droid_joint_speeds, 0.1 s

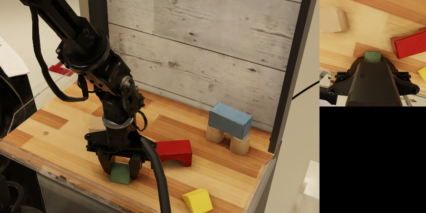R joints 1 4 53 4 29 -19, 214 10 16, 7 2 -100, 28 -96 0, 28. Camera -124 -241 456, 69 38 -62, 49 -87 0

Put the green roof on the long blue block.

[-0.08, -0.51, -0.17, -0.08, 0.68, 0.17, 1.00]
